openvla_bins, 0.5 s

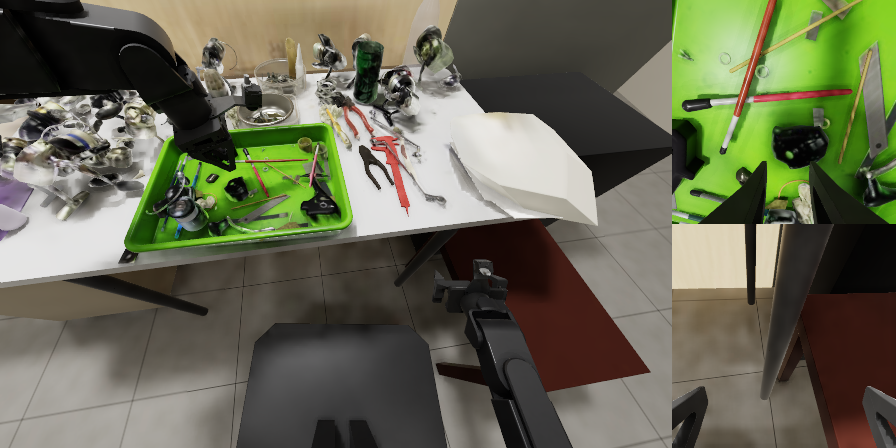R 301 125 528, 12 -44 89, 99 -4 -15, 99. L -200 -117 394, 11 45 89, 42 78 -45, 28. Base. Camera 356, 1 -51 -86

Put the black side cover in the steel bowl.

128 128 128 128 128 128 252 126 138 123 129 134 135 69 128 128 128
